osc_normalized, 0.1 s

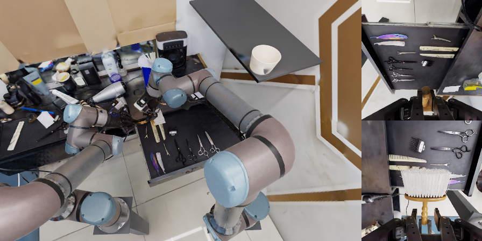R 407 143 228, -13 32 -94, -94 -35 1, 35. L 389 193 198, 25 -70 -67, 94 34 0, 16. Camera -134 -2 1035, 54 -2 -84, -3 -100 1

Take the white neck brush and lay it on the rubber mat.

[0.004, -0.014, 0.036, 0.000, 0.000, 0.000, 0.19, -0.006, 0.016, 0.027, 0.000, 0.000, 0.000, 1.00]
